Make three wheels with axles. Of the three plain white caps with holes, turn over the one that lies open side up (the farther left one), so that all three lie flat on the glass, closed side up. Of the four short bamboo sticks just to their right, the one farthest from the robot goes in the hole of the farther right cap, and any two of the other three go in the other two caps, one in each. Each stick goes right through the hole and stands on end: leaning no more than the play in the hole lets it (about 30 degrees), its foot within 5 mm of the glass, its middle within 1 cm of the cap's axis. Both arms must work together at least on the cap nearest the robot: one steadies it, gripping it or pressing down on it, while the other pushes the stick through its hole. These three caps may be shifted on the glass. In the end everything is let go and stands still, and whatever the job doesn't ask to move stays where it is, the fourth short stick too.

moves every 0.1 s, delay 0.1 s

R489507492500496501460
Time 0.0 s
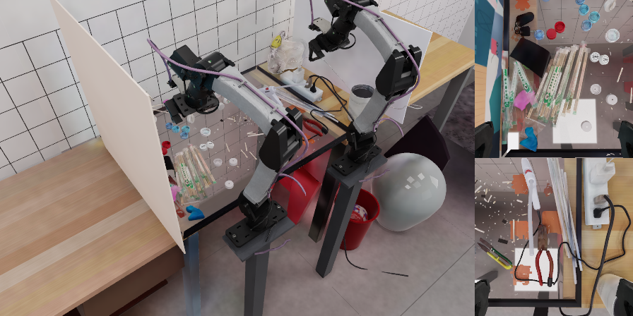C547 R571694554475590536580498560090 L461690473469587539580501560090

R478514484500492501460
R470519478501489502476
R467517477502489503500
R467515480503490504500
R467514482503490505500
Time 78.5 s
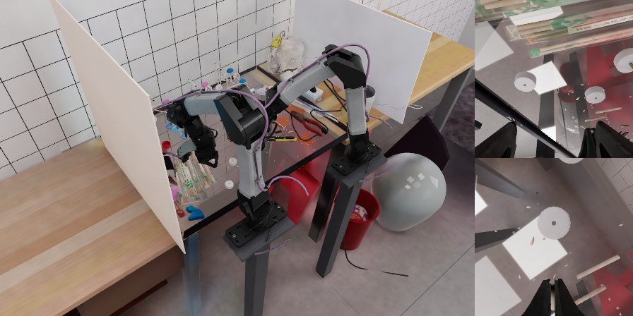C547 R505758496464593497499502600003 L479745478531595506482500598056

R488475502497492534500 L529514539499497498500
R483471502498491536500 L526515540500495498500
R482469501498491535500 L523514538501495498500
R481469500499492530500 L517512530501495498500
R481468500500492530500 L512516524501495498500
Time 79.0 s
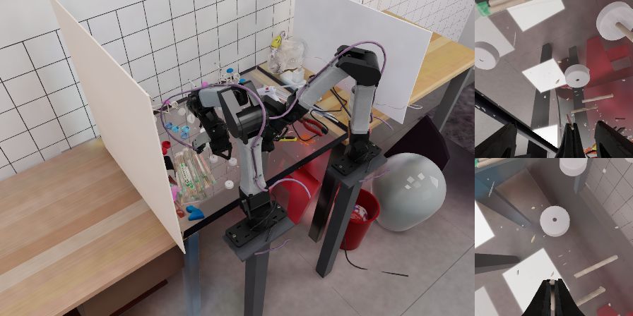C547 R508758497441580492493505600003 L490748490532595504483501599056

R484469500500492529500 L510519519500496499500
R488471500500493527500 L509522516500497498500
R488471500500494523500 L508519512
R487469499501494522500 L506519507
R489471500501494521500 L506519504
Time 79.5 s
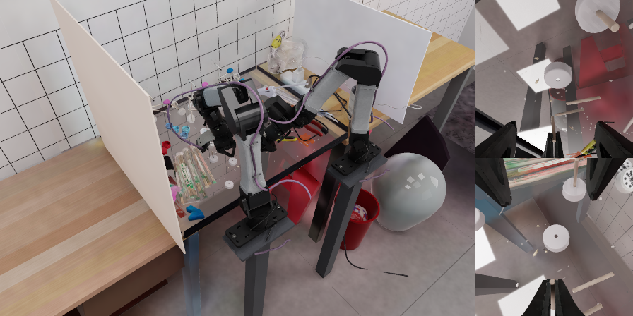C547 R506756498427567488487505599003 L492751496531595506481500598056

R493475500501495519500 L507521502
R494477501501495518500 L507521501
R494478500501495517500 L507521501
R495479500501495517500 L507520501
R496483499501496514500 L507518501
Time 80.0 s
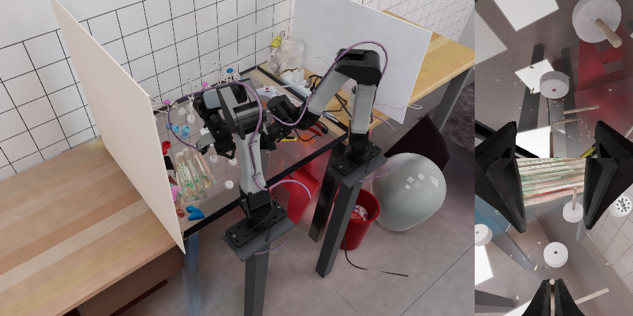C547 R505752498419556485484503599003 L492755496531595507480500598056

R497485499501496511500 L508515500
R496485500501497510500 L508513500
R497486500501497508500 L508512499
R498489500501497507500 L508511499498499497500
R499490500501497506500 L508511499498499497500
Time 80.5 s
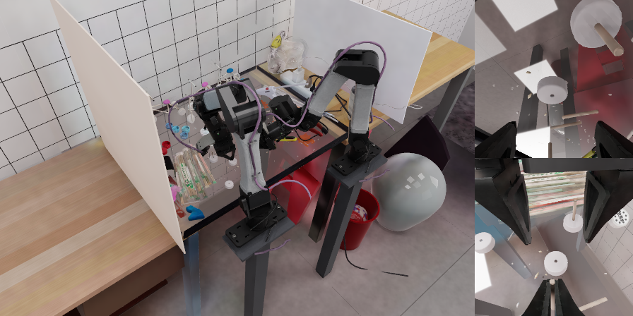C547 R504751498416551484483503598003 L491756497531595507480499598056

R499490500502498506500 L508511499498500497500
R499491500502498506500 L508511499498500497500
R499491500502498506500 L508511499498500497500
R499491501502498506500 L508511499498500497500
R499491500502498506500 L508511499498500497500
R499491500502498506500 L508511499498500497500
R499492500502498506500 L507510498
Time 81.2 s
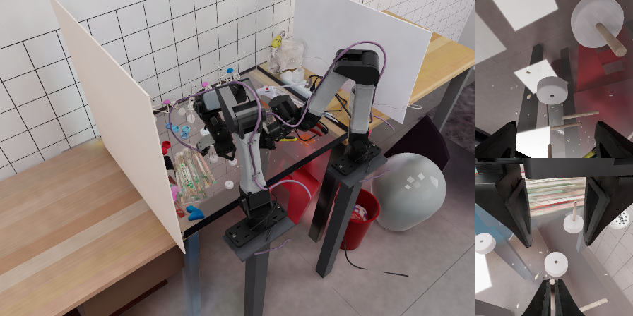C547 R504750498415551484483503598003 L492757497532595507480500598056

R499492500502498506500 L504506499
R500492500502498505500 L501502500
R500492500502498505500
R500491500502498505500
R500491500502498505500
